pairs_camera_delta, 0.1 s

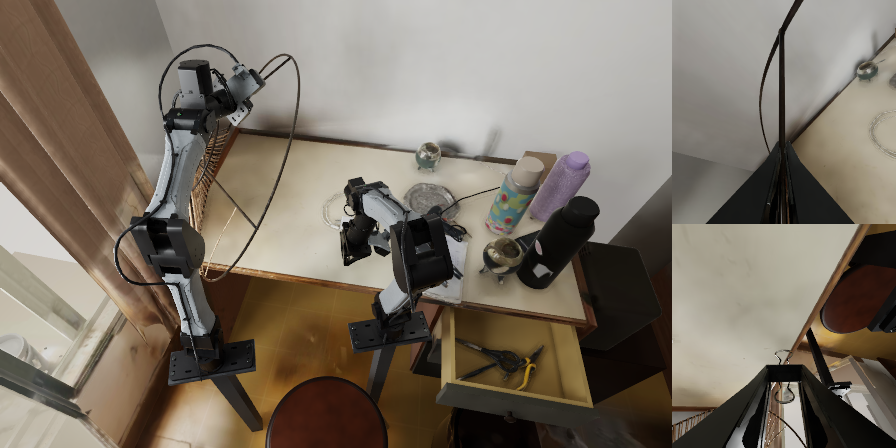R 30 92 1066, -28 66 69, 14 74 -65, 31. L -212 -326 947, 43 -51 75, 62 77 16, 6. Camera 969, 0 -63 -78

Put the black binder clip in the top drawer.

R: position x=+35 y=-10 z=-6 rotation rx=+3.0 ry=+1.8 rz=-1.8 grip=-7 | L: position x=+0 y=+1 z=+2 rotation rx=+0.0 ry=+0.4 rz=+0.4 grip=-6
